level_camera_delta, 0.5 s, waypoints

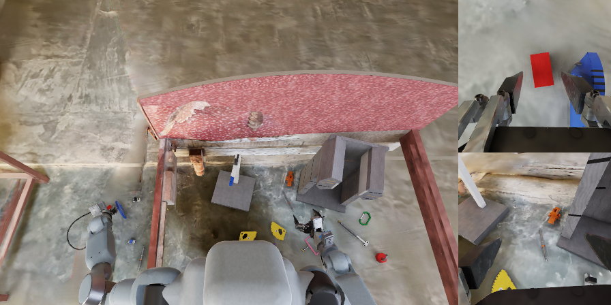R 363 1320 265, -23 56 80, 96 -1 28, 101. L -666 1510 314, -27 87 42, 84 0 54, 49. Camera 1549, 0 91 40, 100 0 0

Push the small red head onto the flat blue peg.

L498508504500500500498
